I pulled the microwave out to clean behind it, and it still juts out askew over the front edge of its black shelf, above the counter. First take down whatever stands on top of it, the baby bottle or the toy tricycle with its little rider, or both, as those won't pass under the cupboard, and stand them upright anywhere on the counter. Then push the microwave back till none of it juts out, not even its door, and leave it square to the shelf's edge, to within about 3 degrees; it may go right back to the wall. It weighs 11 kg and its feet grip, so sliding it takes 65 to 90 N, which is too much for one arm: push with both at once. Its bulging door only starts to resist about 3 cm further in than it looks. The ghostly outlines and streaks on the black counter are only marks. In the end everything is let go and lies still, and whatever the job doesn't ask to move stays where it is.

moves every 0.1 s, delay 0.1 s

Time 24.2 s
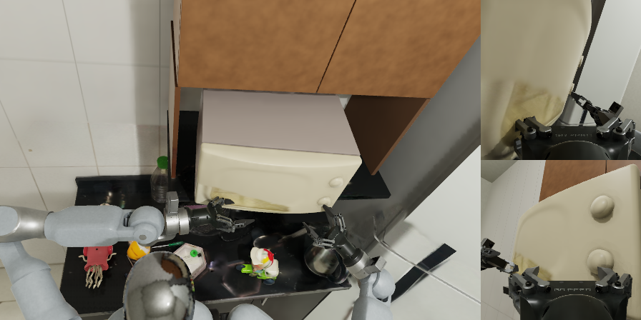C548 R593714399427465559565491576094e618750269 L546715387597500525524470408096e383722366

R497496523 L498478558501488497500e508495505
R497493537498497500500e521500534 L498485537501492498500
R500500500500500500500 L500500500500500500500
R500500500 L500500500500500500500
R500501495 L499495510
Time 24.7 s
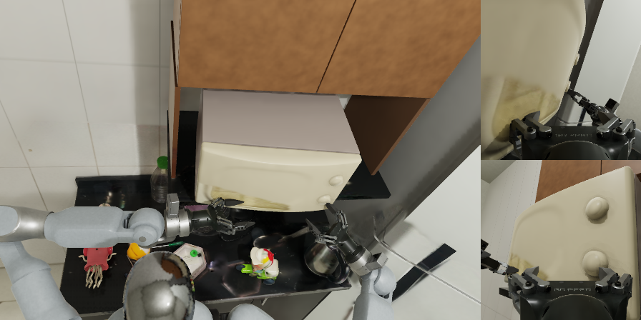C548 R593714398427465559565492576094e620750271 L547713390596500528526470408096e383721366

R503500495 L498497505
L499500498
hold
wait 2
R497501504 L497499506
R494501509 L495497511
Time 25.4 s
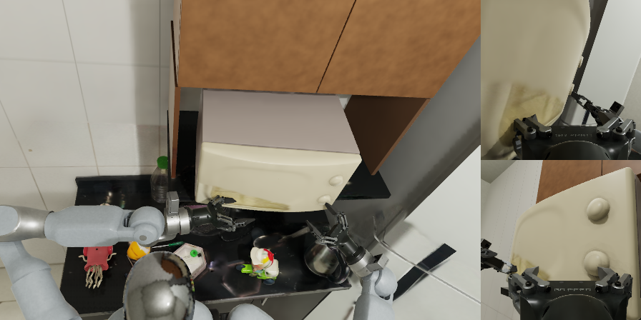C548 R594714397427465559565492575094e619750271 L546713391596500529528470409096e383721366

R493500509 L495497512
R494500508 L495496517500499498500
R495500508 L493495522500497498500
R496499507499500499500 L492495527500495498500
R496500508 L492494531501494498500
